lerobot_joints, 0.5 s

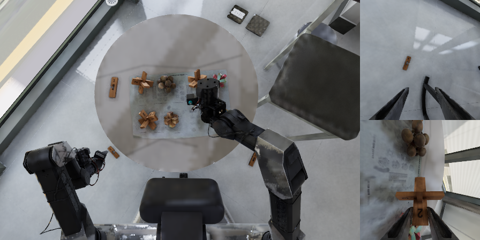R joints 39 117 -105 0 -38 -91, 540 -77 518, 76 2 -65, 64 14 75, 25. L joints 17 126 -15 -67 -15 -53, 251 397 266, 32 -4 -95, 85 -43 30, 47. Camera 302 0 1161, 15 2 -99, 0 -100 -2
{"right_j1.pos": 38.6, "right_j2.pos": 117.1, "right_j3.pos": -104.6, "right_j4.pos": -0.2, "right_j5.pos": -37.5, "right_j6.pos": -90.5, "right_grip.pos": 26, "left_j1.pos": 16.9, "left_j2.pos": 125.6, "left_j3.pos": -14.8, "left_j4.pos": -67.2, "left_j5.pos": -14.7, "left_j6.pos": -53.0, "left_grip.pos": 50}

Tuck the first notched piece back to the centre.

{"right_j1.pos": 37.9, "right_j2.pos": 117.9, "right_j3.pos": -102.8, "right_j4.pos": -3.0, "right_j5.pos": -37.3, "right_j6.pos": -90.8, "right_grip.pos": 0, "left_j1.pos": 15.8, "left_j2.pos": 130.2, "left_j3.pos": -17.8, "left_j4.pos": -66.9, "left_j5.pos": -14.2, "left_j6.pos": -51.4, "left_grip.pos": 48}
